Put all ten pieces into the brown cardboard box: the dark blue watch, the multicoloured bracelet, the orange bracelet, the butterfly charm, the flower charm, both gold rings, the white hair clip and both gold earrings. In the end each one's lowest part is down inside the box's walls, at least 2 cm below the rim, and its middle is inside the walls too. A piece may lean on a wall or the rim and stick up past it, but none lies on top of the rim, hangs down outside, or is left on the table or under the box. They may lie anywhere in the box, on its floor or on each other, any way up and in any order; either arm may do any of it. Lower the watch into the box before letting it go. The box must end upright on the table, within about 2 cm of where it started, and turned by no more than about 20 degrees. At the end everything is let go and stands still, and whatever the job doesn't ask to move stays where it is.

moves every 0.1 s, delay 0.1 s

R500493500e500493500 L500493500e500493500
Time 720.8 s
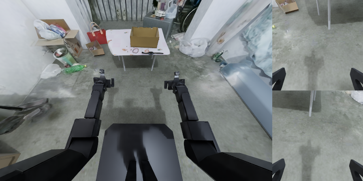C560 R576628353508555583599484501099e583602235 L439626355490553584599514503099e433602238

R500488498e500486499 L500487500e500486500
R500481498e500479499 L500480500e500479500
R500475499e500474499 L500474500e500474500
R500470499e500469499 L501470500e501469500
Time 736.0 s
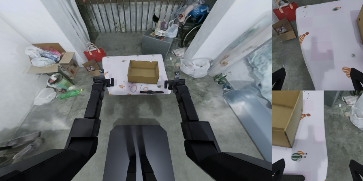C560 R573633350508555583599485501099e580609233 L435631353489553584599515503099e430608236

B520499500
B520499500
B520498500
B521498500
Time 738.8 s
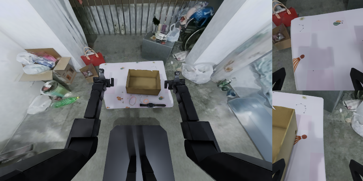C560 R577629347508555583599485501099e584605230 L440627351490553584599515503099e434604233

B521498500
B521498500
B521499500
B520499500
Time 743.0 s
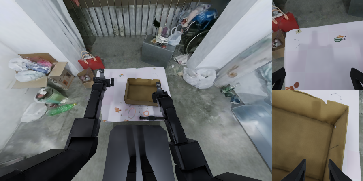C560 R537633318497572569598487518034e565608212 L437628352490553584599515502099e430605235

R464504474495497501500e494499492
R464505474495495500500
R465508473494496501500
R463508474494496502500
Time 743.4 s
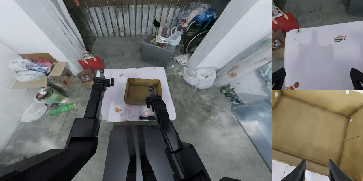C560 R525634310495576564597488522034e562608209 L437628352490553584599515502099e430605235

R462508474494496502500e491499494
R465511473493496501500e495499497
R465514473494495500500
R468518472493496500500
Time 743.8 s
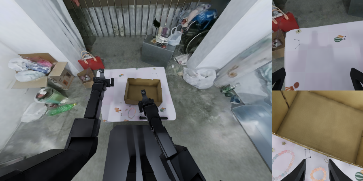C560 R513635302491579560596491526034e557608207 L437628352490553584599515502099e430605235

R463521469491496501500e490499497
R463520471491496501500e492500502
R465519474492494499500
R479515483495496499500e498500506 Le500499500
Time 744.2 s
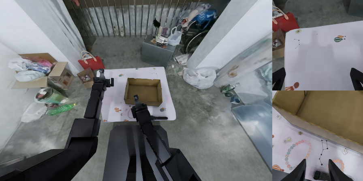C560 R501641293488584553595495530034e554608206 L437628352490553584599515502099e430605235

R475514482495497500500
R484512486496497499500e503501510 Le500499500
R481517483494497499500e500501509
R485511490497495499500e504501513 Le500499500
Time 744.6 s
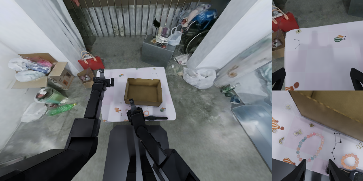C560 R494644287486587548595498532034e553608207 L437628352490553584599515502099e430605235

R484515488496496498500
R483521486496496498500
R481527483494496499500
R480524483494496500500e496501512
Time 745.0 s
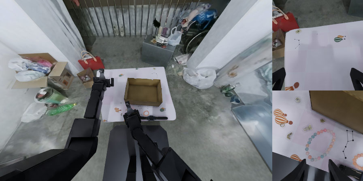C560 R488649283485589543593499536034e552609210 L437628352490553584599515502099e430605235

R482518486495497499500e499501515
R489513494498496498500
R498514500499498498500
R500515500
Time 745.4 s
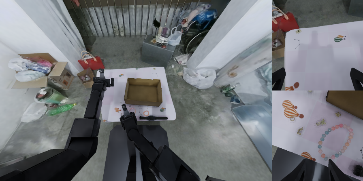C560 R482654280482590539593502538034e551609213 L437628352490553584599515502099e430605235

R500514501e505501516
R501513504e506501518
R502511505501497497500
R506515501499499497500
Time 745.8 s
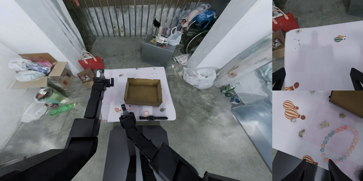C560 R481657281481590539592503538034e551609216 L437628352490553584599515502099e430605235

R505516499498499497500
R506513500499499497500e507500513
R505508501e507500512
R505505502501497497500
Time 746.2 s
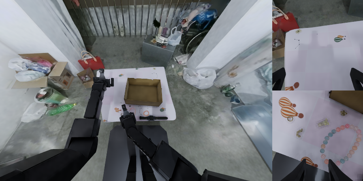C560 R481660281482591538593503537034e551609218 L437628352490553584599515502099e430605235

R505507499
R505506499
R506507498
R505505499
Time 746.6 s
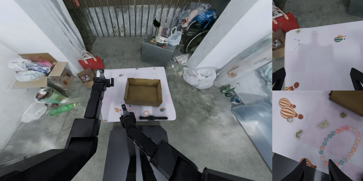C560 R481660281482591538592502538034e552610220 L437628352490553584599515502099e430605235

R503503500
hold
hold
hold
